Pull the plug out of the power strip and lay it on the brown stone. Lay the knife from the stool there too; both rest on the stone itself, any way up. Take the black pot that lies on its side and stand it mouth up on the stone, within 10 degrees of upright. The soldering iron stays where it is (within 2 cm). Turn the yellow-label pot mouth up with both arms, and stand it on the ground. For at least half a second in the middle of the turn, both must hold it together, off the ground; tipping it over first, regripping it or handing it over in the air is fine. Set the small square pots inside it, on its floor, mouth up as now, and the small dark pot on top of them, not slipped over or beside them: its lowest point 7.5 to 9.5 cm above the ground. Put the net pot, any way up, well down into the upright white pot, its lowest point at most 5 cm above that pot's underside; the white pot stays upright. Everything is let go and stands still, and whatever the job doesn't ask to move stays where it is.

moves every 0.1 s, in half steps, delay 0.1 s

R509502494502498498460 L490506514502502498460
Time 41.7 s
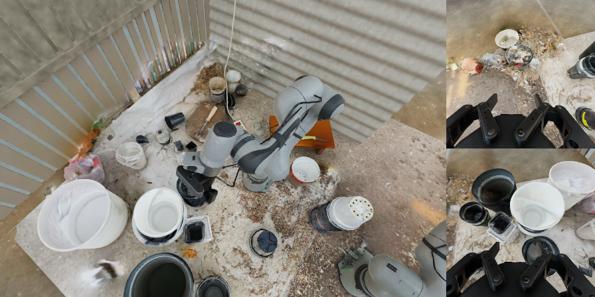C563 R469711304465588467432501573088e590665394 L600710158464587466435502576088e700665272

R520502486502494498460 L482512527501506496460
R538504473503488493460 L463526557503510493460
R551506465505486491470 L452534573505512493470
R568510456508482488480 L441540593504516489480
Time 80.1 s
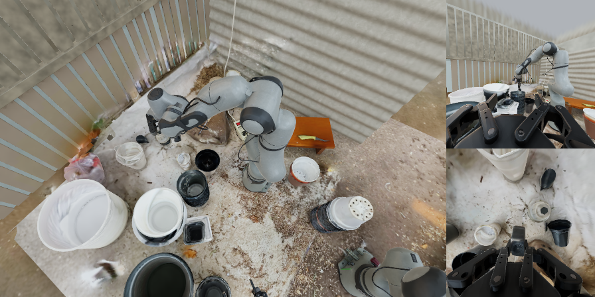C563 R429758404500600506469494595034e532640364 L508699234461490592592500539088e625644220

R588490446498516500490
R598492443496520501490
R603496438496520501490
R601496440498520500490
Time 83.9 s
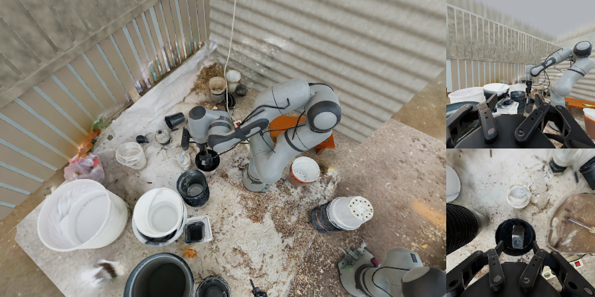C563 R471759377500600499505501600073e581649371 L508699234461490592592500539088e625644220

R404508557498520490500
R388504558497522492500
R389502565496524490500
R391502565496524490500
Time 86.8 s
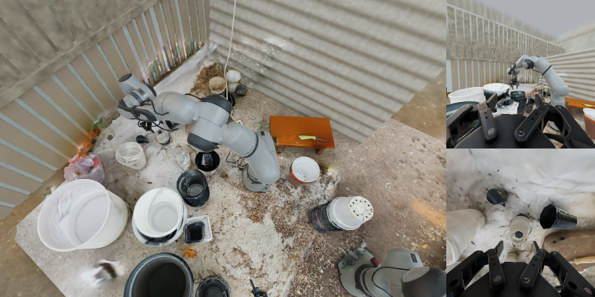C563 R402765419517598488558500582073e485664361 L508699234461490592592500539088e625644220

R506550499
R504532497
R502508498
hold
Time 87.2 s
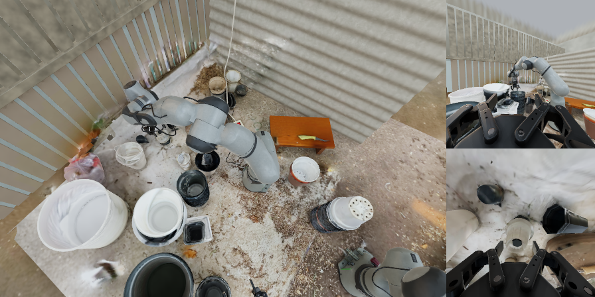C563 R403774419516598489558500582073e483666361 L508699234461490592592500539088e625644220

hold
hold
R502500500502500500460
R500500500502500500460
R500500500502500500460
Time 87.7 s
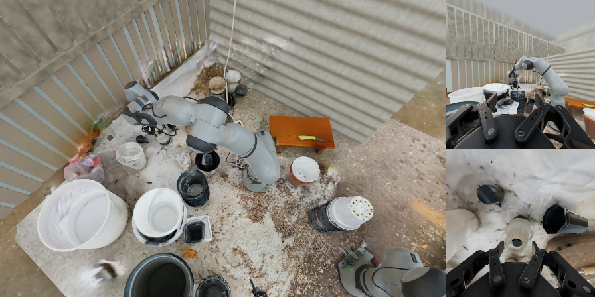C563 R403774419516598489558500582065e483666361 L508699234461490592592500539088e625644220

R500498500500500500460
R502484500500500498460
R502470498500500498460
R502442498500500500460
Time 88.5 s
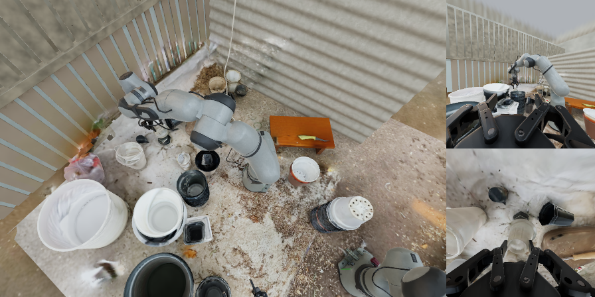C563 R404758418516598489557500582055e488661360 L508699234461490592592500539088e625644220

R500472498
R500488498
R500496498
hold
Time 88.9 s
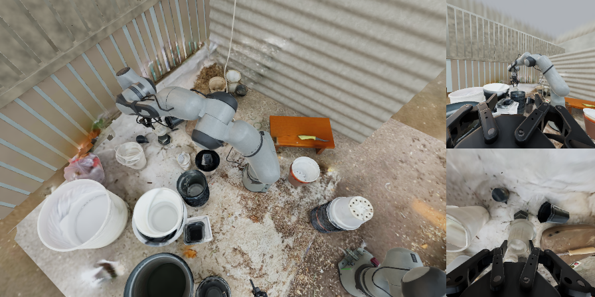C563 R404753418516598489557500582055e490659361 L508699234461490592592500539088e625644220

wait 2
R514496512500508498490
R529494526500514498490
R559490549498528500490
R576488564498538502490
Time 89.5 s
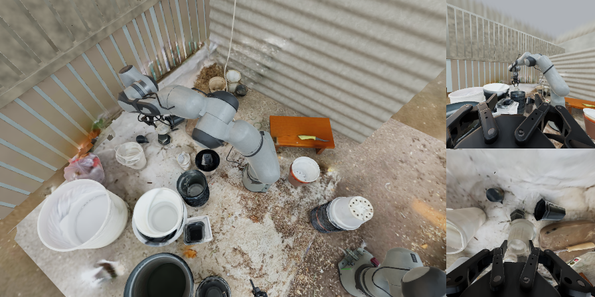C563 R408752422517598488564499577055e491658362 L508699234461490592592500539088e625644220

R592488576496544503490
R592488578496546501490
R593488580498546500490
R593486580498548500490
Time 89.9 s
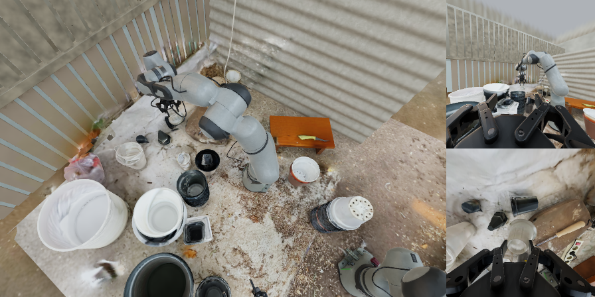C563 R428750438511598481586500551055e500652367 L508699234461490592592500539088e625644220

R595486579498548500490
R595486579498546500490
R594486575498546500490
R596486573496548503490
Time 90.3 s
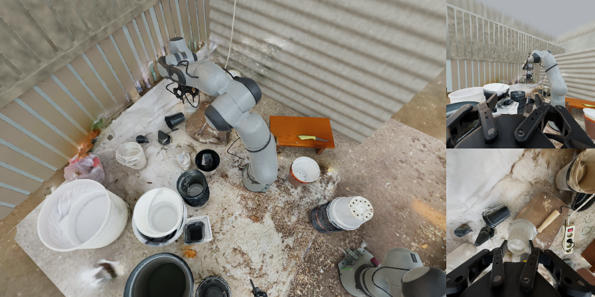C563 R449747456504597478599500517055e507650372 L508699234461490592592500539088e625644220

R603488568496548503490
R610488560498546500490
R612488548498544500490
R615488543500542500490
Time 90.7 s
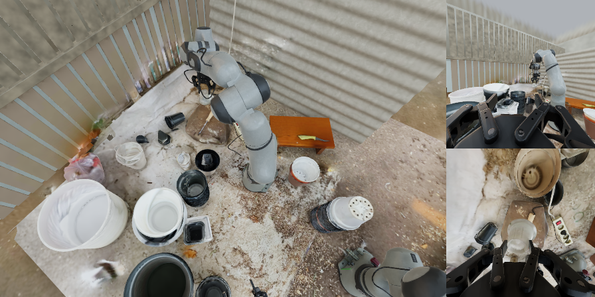C563 R472744470495597476598500480055e513648376 L508699234461490592592500539088e625644220

R623492532500540500490
R625492521500538500490
R627494509498536500490
R630494502500534500490
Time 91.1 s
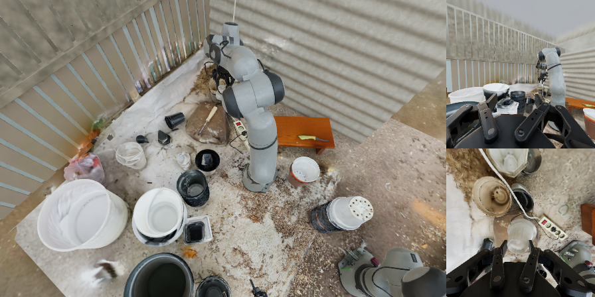C563 R499742476488597478587500452055e526644377 L508699234461490592592500539088e625644220

R614496491500528500490
R597496486502522502490
R604498478500520500490
R617498472502522500490
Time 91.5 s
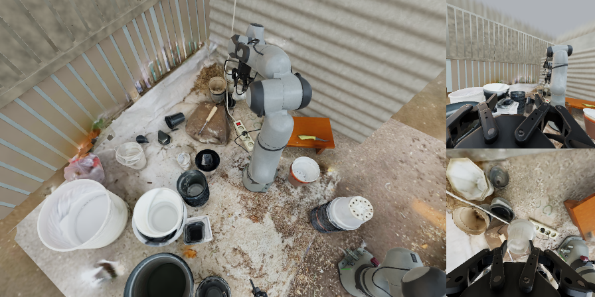C563 R523741474484597480576500435055e547641373 L508699234461490592592500539088e625644220

R628498464502522500490e624514444
R624496463502522500490
R621498459500522498490
R621498459500522498490
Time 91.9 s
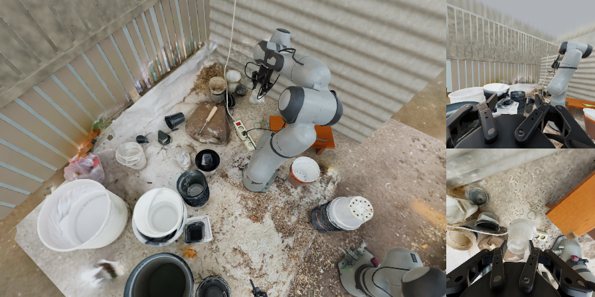C563 R550741467480597483563500423055e571643362 L508699234461490592592500539088e625644220

R621496451502522500490
R620498445502520500490
R613496436502520500490
R608496431500520500490
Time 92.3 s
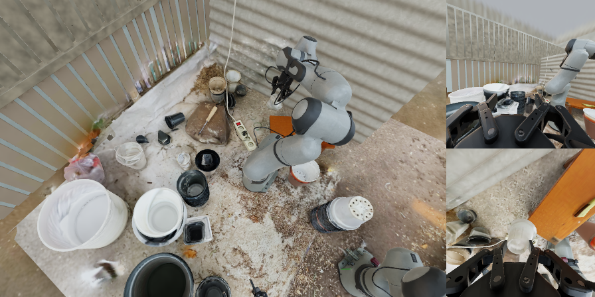C563 R576741456478597487550500413055e580647348 L508699234461490592592500539088e625644220

R604496421500518500490
R601498414500516498490
R591496405500516498490
R586496400502514500490
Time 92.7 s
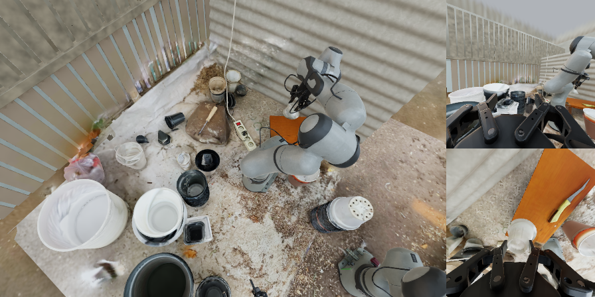C563 R598742439476597490537499407056e582651332 L508699234461490592592500539088e625644220

R579496393502512500490
R575498390500512498490
R566498387500512498490
R564496386500514500490
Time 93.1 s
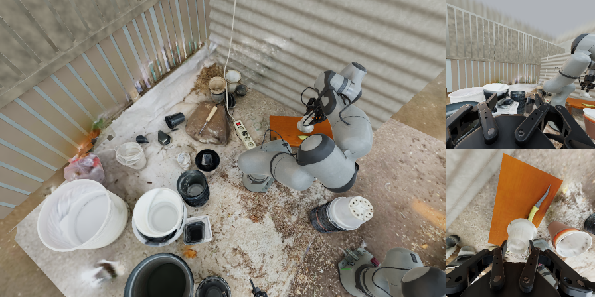C563 R615742416475597492528500404056e578657315 L508699234461490592592500539088e625644220

R546498375502514500490
R529498369502514498490
R496500371500514498490
R476500370500514498490
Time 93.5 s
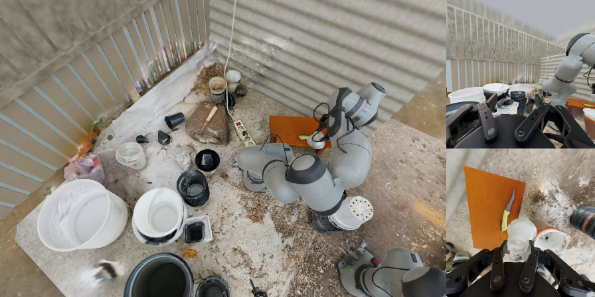C563 R623742390475597496517500401056e567664300 L508699234461490592592500539088e625644220

R451502380500514498490
R440502384502514498490
R441502405500512498490
R452500419500510498490
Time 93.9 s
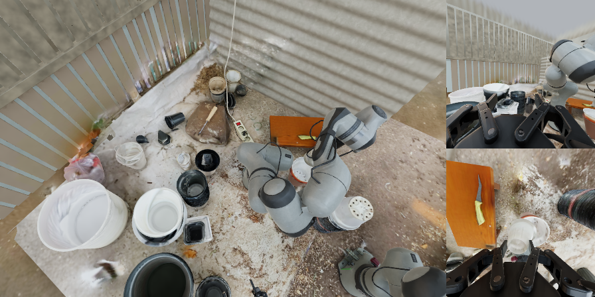C563 R613742365474597499506500400056e546675286 L508699234461490592592500539088e625644220

R469500448e460564468
R480500465500504500490e488566467
R494500487
hold
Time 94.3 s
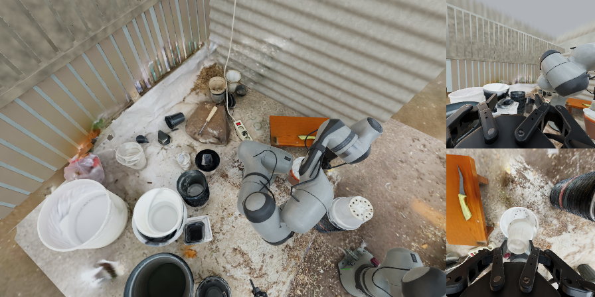C563 R607743355474597500502500400056e534686280 L508699234461490592592500539088e625644220

R504496499
R502496500
R502496500
hold
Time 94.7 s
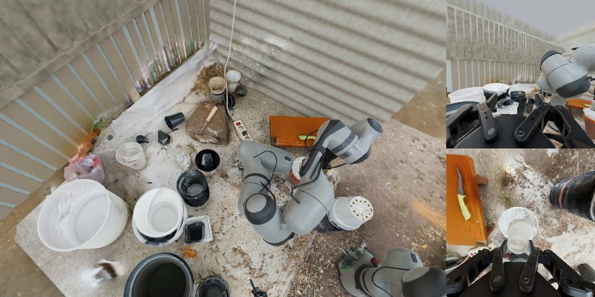C563 R607743355475597500502500400056e535687279 L508699234461490592592500539088e625644220

hold
hold
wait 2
R501516504
R502532510
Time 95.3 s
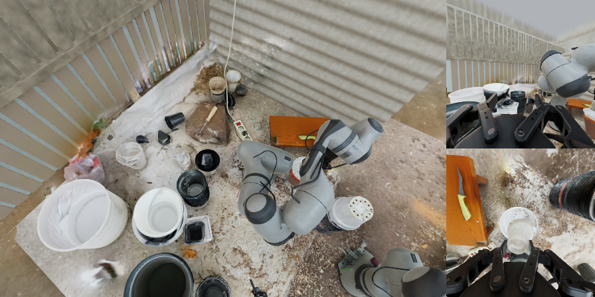C563 R607743355474597500502500400056e535688279 L508699234461490592592500539088e625644220

R504568511e521538482
R504592510e523552478
R504606510
R503604506
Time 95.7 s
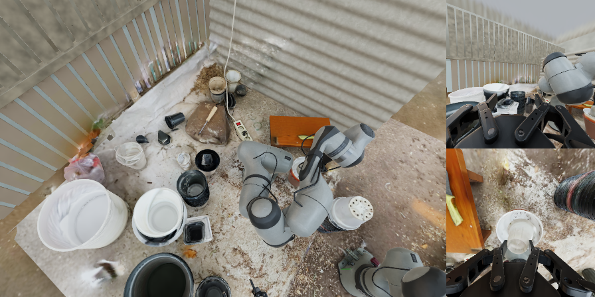C563 R607757357474597499502500400056e537692277 L508699234461490592592500539088e625644220

R502580500
R502564500e505532491
R502540500e509534490
R503528504
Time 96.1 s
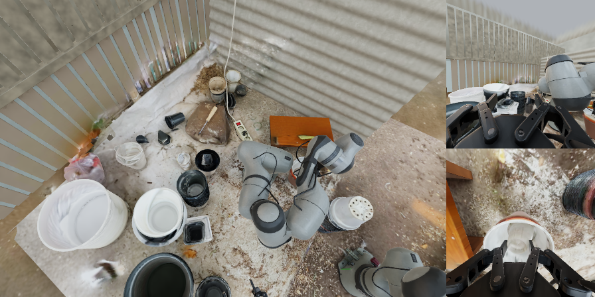C563 R607772357474597499502500400056e538696276 L508699234461490592592500539088e625644220

R500512502
R500504502
hold
hold
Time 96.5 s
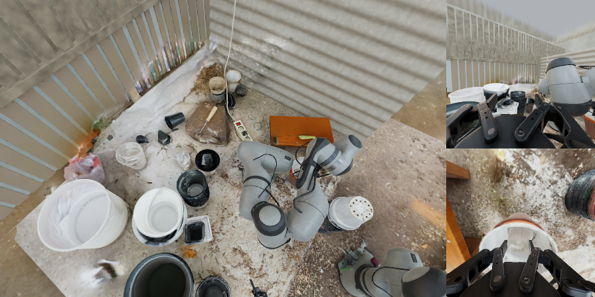C563 R607775357474597500502500400056e539699275 L508699234461490592592500539088e625644220

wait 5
R500500500500500500514
R500500500500500500507
R500500500500500500507
hold
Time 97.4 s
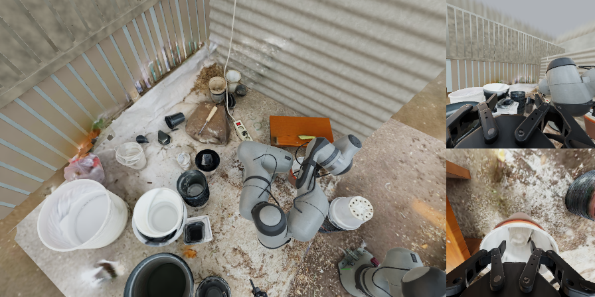C563 R607775357474597499502500400062e539699275 L508699234461490592592500539088e625644220

hold
hold
R500482500
R500464500
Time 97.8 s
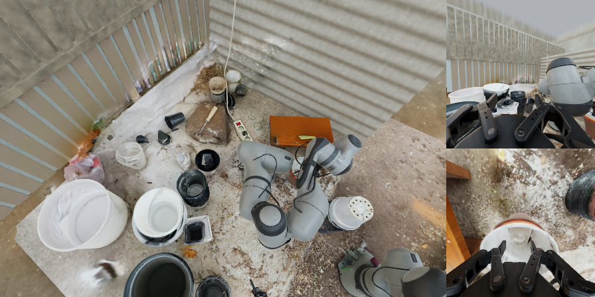C563 R607774357475597500502500400062e539699275 L508699234461490592592500539088e625644220

R500428500
R500408498
R503416516500500498500
R508438533499502496500
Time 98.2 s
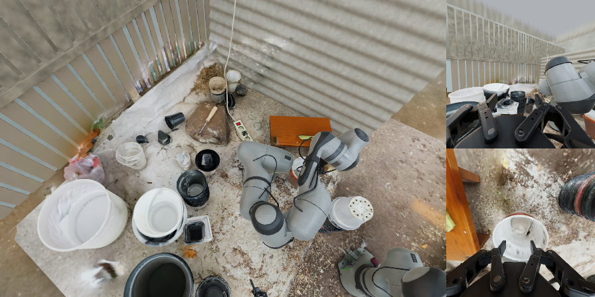C563 R608760358476597500501500400062e540697275 L508699234461490592592500539088e625644220

R518478572499504492500
R531496598498506488500
R536510618498508486500
R539512623497508484500
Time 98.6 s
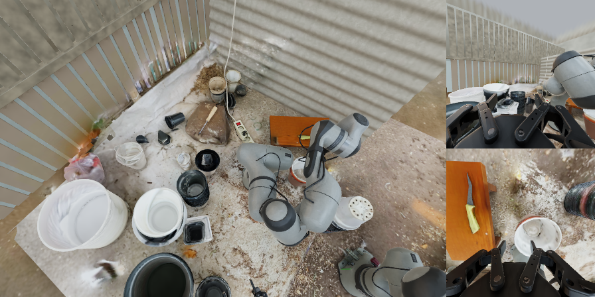C563 R612756373483599500498500400062e552690278 L508699234461490592592500539088e625644220

R542512619499508484500
R542512619499508484500
R535510600500508486500
R530508582498506488500
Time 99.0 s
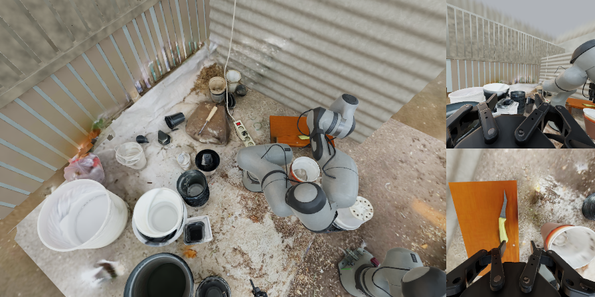C563 R620758398495600501492500400062e572679289 L508699234461490592592500539088e625644220

R521504551499504492500
R516504534
R508502513
R505500503
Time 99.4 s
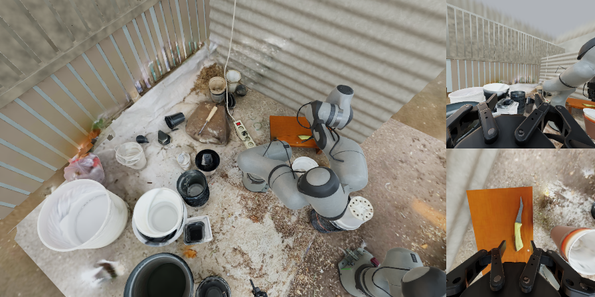C563 R623759409499600500489500401062e581673297 L508699234461490592592500539088e625644220

hold
hold
R502516500500500498478
R502534502500502498478
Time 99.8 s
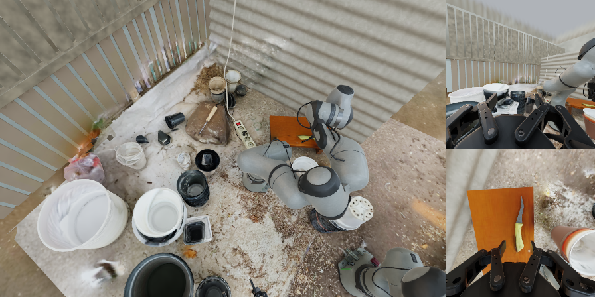C563 R624760409499600500489500401061e582673298 L508699234461490592592500539088e625644220

R499558504500500500482
R501568506500500500492
R503556504
R503538504
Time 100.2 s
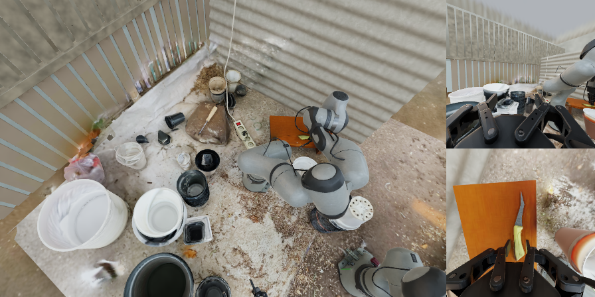C563 R624771409499600500489500401040e584673300 L508699234461490592592500539088e625644220

R502514500
R502504500
hold
hold
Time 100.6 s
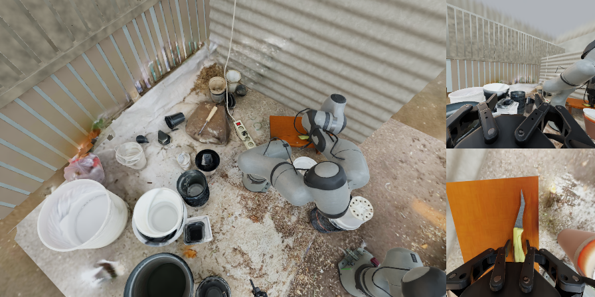C563 R624774410499600500489500401040e585673301 L508699234461490592592500539088e625644220

R500498500500500500460
R500498500500500500460
R500500500500500500463
R500500500500500500474
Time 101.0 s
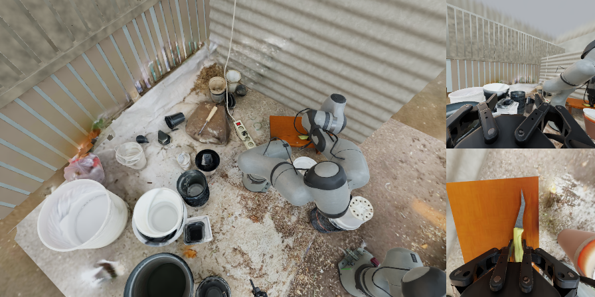C563 R624774410500600500489500401025e585673301 L508699234461490592592500539088e625644220

R500482500500500500478
R500466500500500500478
R500440498500500500478
R497430496
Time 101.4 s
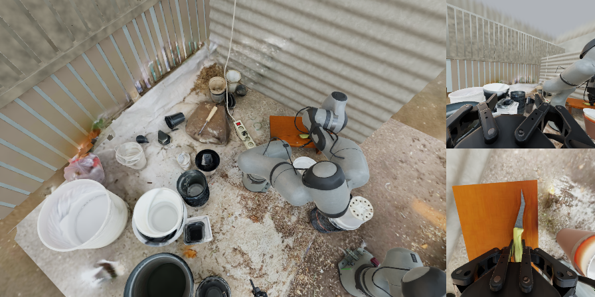C563 R624769410500600500488500401023e584672300 L508699234461490592592500539088e625644220

R497442496
R499462496
R498486500
R500494500
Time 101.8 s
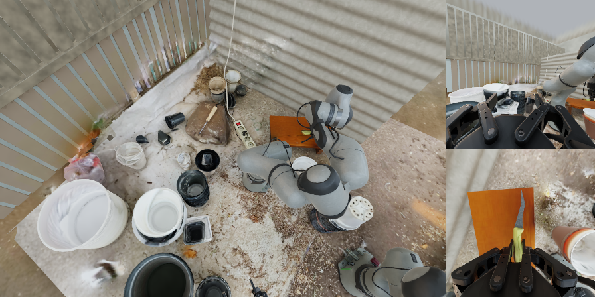C563 R624759410500600500488500401022e581672299 L508699234461490592592500539088e625644220

hold
hold
R481500509500494500490
R465500520500490500490
R430498544500482500490
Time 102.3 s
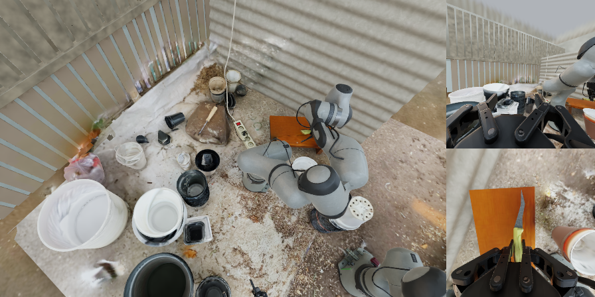C563 R622759411500600500491500400022e582672299 L508699234461490592592500539088e625644220

R410494558500478502490
R390496567500474502490
R387496566500472500490
R381500563500472500490
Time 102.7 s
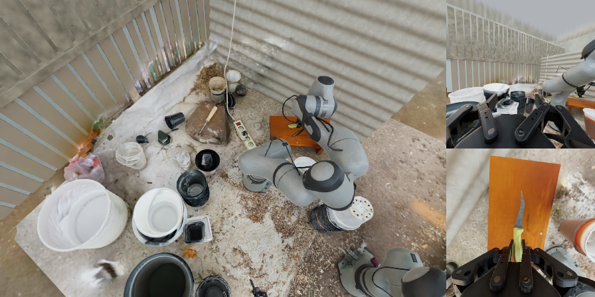C563 R602758423499600500510500400022e588671305 L508699234461490592592500539088e625644220

R378500557500472500490
R377502549500470500490e523470565
R376504543500470500490e518468570
R372506536500470500490
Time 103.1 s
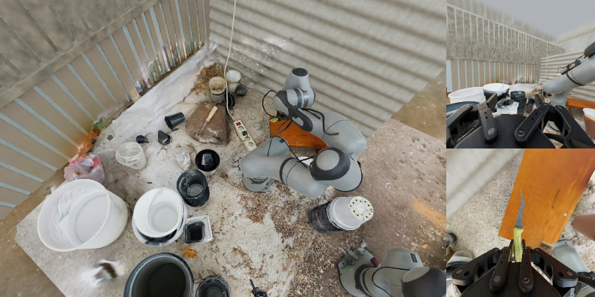C563 R576759434499600500532500405022e594666318 L508699234461490592592500539088e625644220

R369506530500470500490
R368508520500472500490
R369510516500472500490
R368512508500472500490
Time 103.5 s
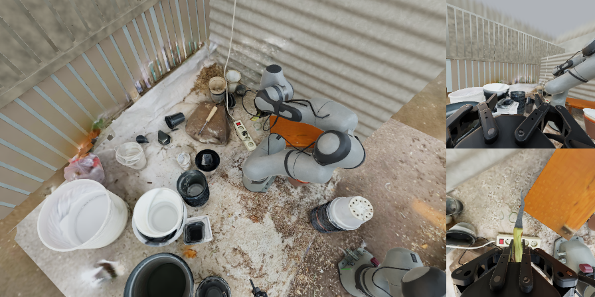C563 R548760440499600500553501415022e597660334 L508699234461490592592500539088e625644220

R367512504500472502490
R367514496500472502490
R369514492500472500490
R368516488498472500490
